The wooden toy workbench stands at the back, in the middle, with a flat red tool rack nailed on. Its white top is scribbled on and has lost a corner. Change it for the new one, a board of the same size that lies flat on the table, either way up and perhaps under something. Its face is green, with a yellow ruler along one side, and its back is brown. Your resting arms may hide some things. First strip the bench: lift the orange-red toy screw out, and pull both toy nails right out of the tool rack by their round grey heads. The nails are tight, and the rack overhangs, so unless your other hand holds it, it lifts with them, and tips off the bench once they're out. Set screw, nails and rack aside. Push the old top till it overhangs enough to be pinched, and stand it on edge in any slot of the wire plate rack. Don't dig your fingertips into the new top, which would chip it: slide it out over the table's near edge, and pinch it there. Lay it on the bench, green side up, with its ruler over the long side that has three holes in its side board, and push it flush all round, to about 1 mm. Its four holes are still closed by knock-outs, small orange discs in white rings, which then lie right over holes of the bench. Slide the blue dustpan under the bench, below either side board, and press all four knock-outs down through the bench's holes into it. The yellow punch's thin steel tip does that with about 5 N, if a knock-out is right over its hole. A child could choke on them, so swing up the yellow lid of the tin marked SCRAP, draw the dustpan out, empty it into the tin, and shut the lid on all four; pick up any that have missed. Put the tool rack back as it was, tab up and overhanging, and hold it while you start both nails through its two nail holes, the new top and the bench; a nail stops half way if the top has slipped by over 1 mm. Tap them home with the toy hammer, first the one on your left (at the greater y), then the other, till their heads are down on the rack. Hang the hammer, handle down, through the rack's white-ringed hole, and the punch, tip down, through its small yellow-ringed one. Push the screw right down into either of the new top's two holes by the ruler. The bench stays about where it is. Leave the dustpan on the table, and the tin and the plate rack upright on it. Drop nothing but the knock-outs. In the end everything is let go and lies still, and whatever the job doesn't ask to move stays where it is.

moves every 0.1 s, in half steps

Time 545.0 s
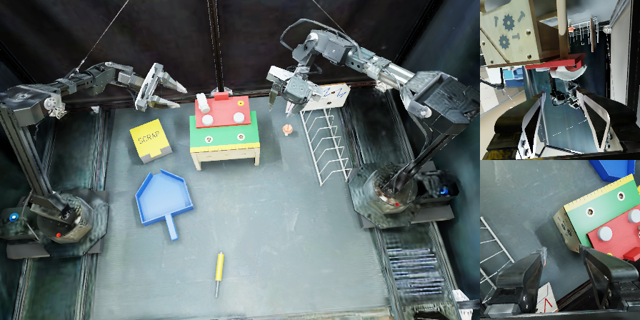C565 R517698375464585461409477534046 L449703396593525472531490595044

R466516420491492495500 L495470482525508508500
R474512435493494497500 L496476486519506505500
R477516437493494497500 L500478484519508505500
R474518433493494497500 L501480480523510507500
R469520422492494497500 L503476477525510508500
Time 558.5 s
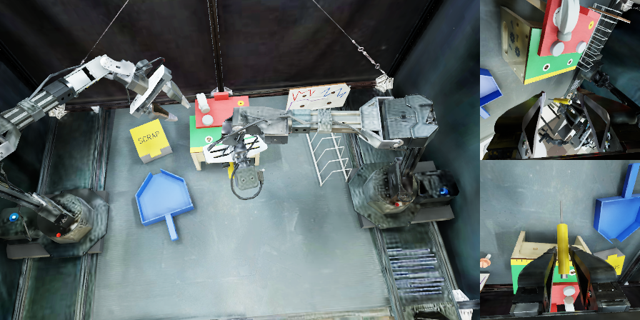C565 R485701341488599499405488471015 L453690374571570490568437539044

R511452587522496509490
R508460570517500508490
R508462570517498508490
R509460576520496509490
R511454589523496509490
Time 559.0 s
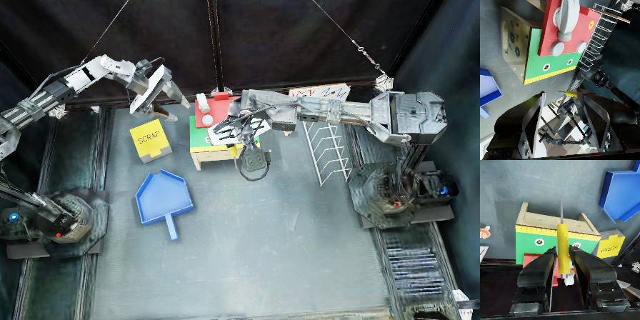C565 R486694354483598512407489464015 L453690374571570490568437539044

R510464571517500508490
R512468569519498507490
R511462577522494509490
R515462589525494508490
R516476572519500505490
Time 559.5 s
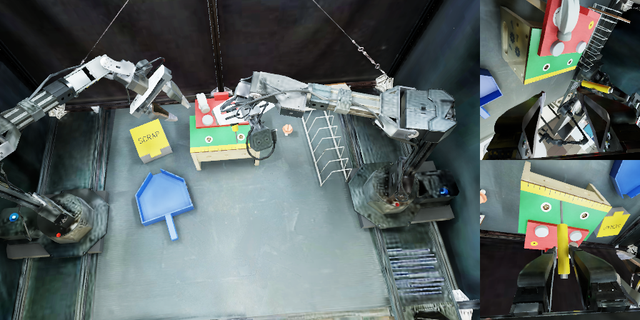C565 R488687369477594525410489458015 L453690374571570490568437539044

R516478570519498505490
R517478578523494505490
R519474590527494506490
R522476598531494508490
R521482592533494507490
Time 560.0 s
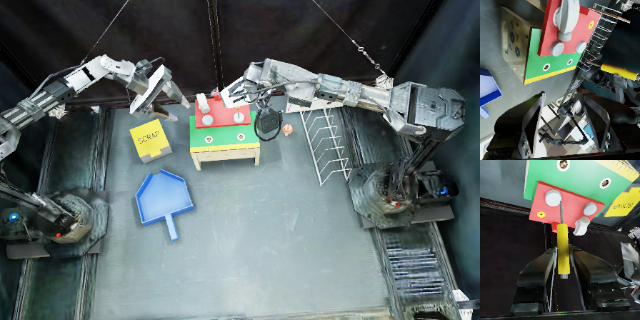C565 R489682384470587540413492451015 L453690374571570490568437539044

R517486578529494506490
R516496566529492506490
R516504556529492506490
R515506548527492506490
R513504534519496503490
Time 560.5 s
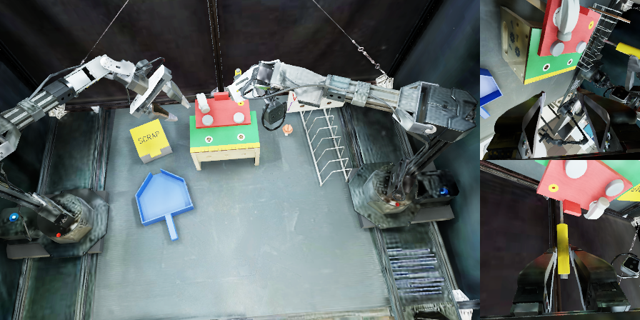C565 R491682395462576553417498444015 L453690374571570490568437539044

R512510525512500502490
R510516517508502501490
R510516515
R510516513
R510516511504500501490
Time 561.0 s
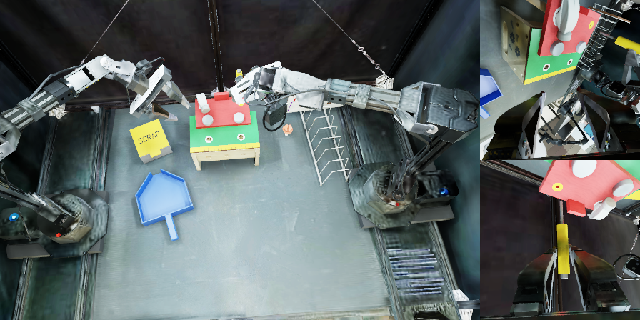C565 R491685396461573556418500443015 L453690374571570490568437539044

R508516511
R508512511
R510508511
R510506511
R510504511
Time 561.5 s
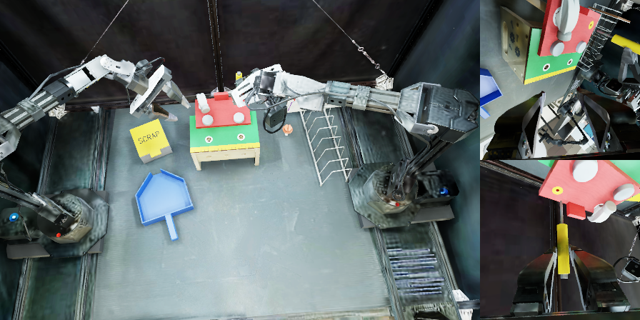C565 R491687396460572556418500442015 L453690374571570490568437539044

R510502511
R510502511
R510502511
R510502511
R510500511
R510500511
R508502511
R507502509
R507502509
R507500509
R507500509
R505500507
R505500505
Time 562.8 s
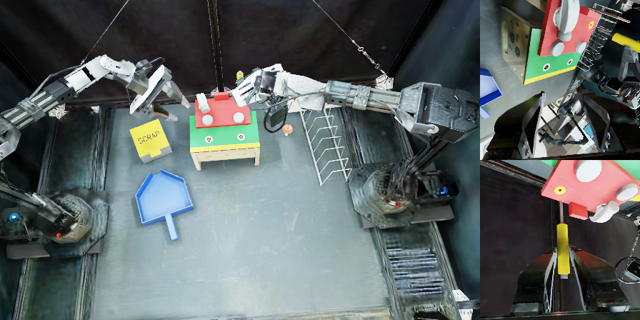C565 R492687397460572557418500443015 L453690374571570490568437539044

R505500505
R505500505
R505498505
R505498505
R505498505
R505498505
R505500505
R503500504
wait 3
R500508500502500500490
R498512500504500501490
